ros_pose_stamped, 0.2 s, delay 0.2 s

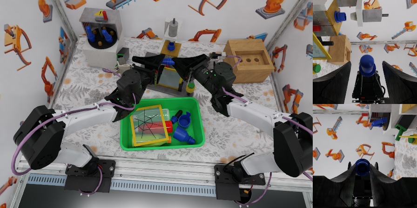R 361 -22 285, 76 66 0, 0 1 -100, 25. L 358 38 284, 95 -30 -1, 1 -2 100, 60. Camera -131 35 850, 47 1 -88, 5 -100 1
right_pose: {position: {x: 0.3611, y: -0.0215, z: 0.2850}, orientation: {x: -0.641, y: 0.296, z: -0.292, w: 0.645}}
right_gripper: {position: 0.0247}
left_pose: {position: {x: 0.3578, y: 0.0378, z: 0.2835}, orientation: {x: 0.576, y: 0.417, z: 0.419, w: 0.564}}
left_gripper: {position: 0.0598}

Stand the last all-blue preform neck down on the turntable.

right_pose: {position: {x: 0.3612, y: -0.0215, z: 0.2853}, orientation: {x: -0.641, y: 0.295, z: -0.292, w: 0.646}}
right_gripper: {position: 0.0122}
left_pose: {position: {x: 0.3579, y: 0.0377, z: 0.2844}, orientation: {x: 0.575, y: 0.417, z: 0.419, w: 0.566}}
left_gripper: {position: 0.0203}
